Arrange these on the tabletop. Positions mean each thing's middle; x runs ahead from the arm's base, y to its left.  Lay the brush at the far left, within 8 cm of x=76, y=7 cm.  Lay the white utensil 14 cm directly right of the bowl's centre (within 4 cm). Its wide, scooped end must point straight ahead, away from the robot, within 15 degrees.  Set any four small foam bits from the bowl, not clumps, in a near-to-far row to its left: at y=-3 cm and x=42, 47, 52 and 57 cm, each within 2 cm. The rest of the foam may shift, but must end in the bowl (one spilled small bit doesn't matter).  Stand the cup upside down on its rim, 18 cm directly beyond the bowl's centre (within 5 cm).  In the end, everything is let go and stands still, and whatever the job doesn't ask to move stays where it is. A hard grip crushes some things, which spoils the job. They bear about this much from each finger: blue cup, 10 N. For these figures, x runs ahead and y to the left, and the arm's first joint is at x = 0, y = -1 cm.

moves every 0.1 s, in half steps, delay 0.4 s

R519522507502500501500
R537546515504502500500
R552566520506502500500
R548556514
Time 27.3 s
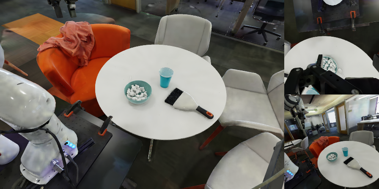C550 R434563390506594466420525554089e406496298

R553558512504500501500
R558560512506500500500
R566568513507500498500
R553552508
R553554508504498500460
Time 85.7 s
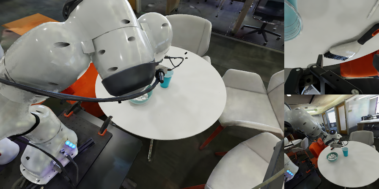C550 R514652441484576563401489488089e491543311

R599500466537490504500
R599502466537490504500
R602504465535490503500
R602512465537490504500
R603520463539490504500
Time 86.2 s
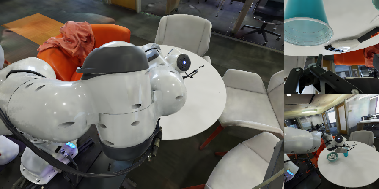C550 R526651429475564573404492475089e494561290

R597526465538490506500e501598509
R582550476534496507500e506582528
R569572488526498506500
R553582497517500505500
R539588509511502504500
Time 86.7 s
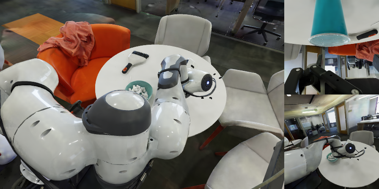C550 R540652418466551579408498462089e492577281

R531586514507504505500e517530560
R526580515504506506500e517514560
R526568510502506505500
R526558504499506502500
R524548499497506501500
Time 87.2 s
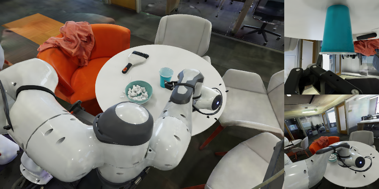C550 R546662414463542583409502458089e493586283

R520544497499506502500e513488539
R519544496499506504500e513484539
R519548496497506503500
R521544495494504500500
R521540495494504500500
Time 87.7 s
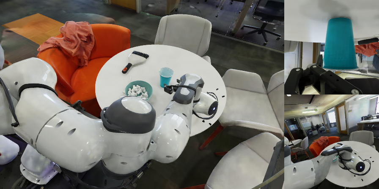C550 R546669416463539584409501459089e494588288

R521534495496504500500e511480537
R519530495496504500500e512480535
R519526495494504500500
R519522495494504500500
R519520495494504500500
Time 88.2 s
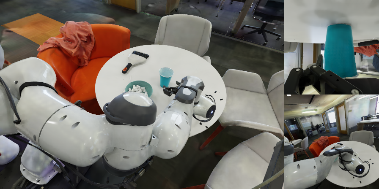C550 R546673416463538585409501459089e495587291

R519522495496504500500
R517520496
R511514500
R506508502
hold
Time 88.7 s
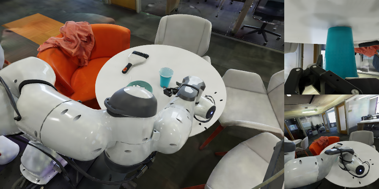C550 R547674415463539584408501460089e496585293

hold
hold
hold
hold
R492502514
